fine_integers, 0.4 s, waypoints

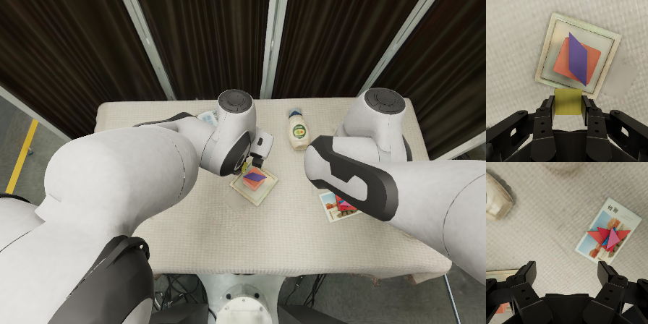R 473 -254 148, -1 0 -100, -67 -74 0, 75. L 518 5 87, 0 -1 -100, -94 33 -1, 32. Camera 183 -17 866, 40 2 -92, 1 -100 -1
47296,-25412,14767,-29271,11346,112,7537,51827,497,8739,18111,-25635,150,3180

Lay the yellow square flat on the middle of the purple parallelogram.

47307,-25400,14769,-29275,11348,112,7481,49927,-2233,9130,18137,-25647,77,0
